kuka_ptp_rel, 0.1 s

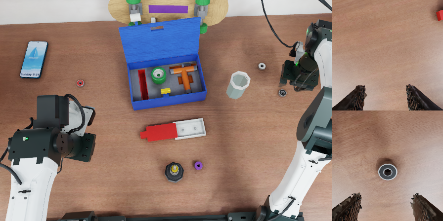R joints -19 130 111 -71 -1 0, 421 -390 67, 0 0 -100, -31 -95 0, 49. L joints 2 66 59 -70 4 15, 218 243 171, 24 -6 -97, -24 -97 0, 42. Camera 23 20 891, 37 0 -93, -3 -100 -1

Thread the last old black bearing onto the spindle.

R: PTP_REL {A1 -0.10, A2 0.02, A3 -1.20, A4 1.39, A5 0.01, A6 -0.12}
R: GRIP(49.2)
